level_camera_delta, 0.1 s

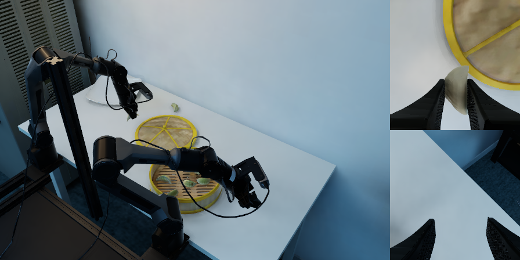R 171 814 689, 62 77 14, 23 -1 -97, 57. L -258 887 1185, 14 98 11, 55 1 -84, 24. Camera 978, 0 63 77, 100 0 0

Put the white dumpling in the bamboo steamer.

R500500500500500500501 L539495435501529500476
